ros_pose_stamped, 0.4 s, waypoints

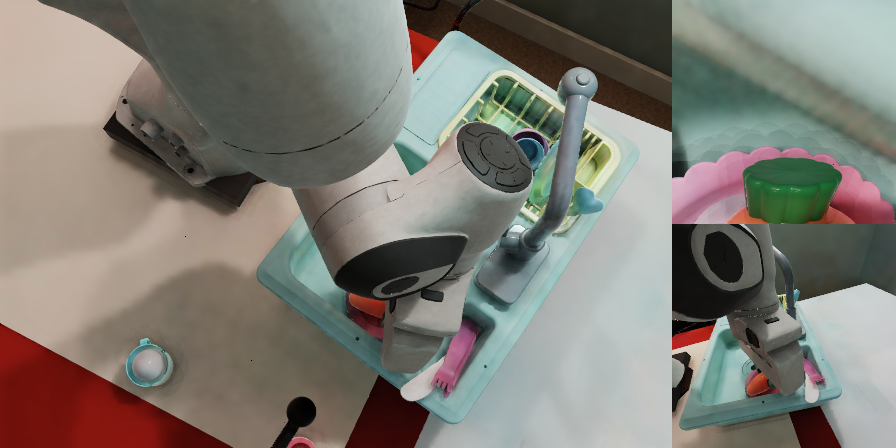R 291 -109 77, -7 -31 -95, 37 -89 26, 36. Camera 300 -257 828, -14 25 -96, 87 49 0
pose: {position: {x: 0.2914, y: -0.1089, z: 0.0774}, orientation: {x: 0.971, y: 0.179, z: -0.064, w: 0.146}}
gripper: {position: 0.0358}

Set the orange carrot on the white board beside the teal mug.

pose: {position: {x: 0.2834, y: -0.1206, z: 0.1394}, orientation: {x: 0.979, y: 0.075, z: -0.067, w: 0.176}}
gripper: {position: 0.0331}
